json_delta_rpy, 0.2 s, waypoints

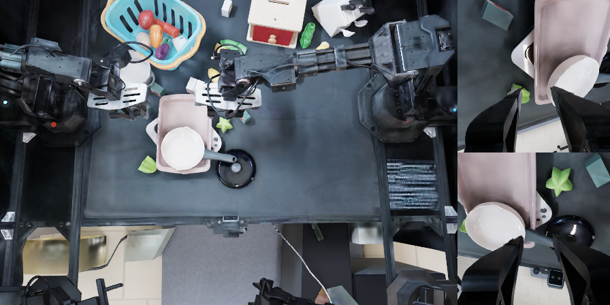R -52 27 155, -10 23 -97, -1 -97 -23, 29. L -48 230 139, -12 -28 -95, -1 -96 28, 29. Camera -304 5 1036, 18 0 -98, -1 -100 0

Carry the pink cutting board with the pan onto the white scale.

{"done": true}
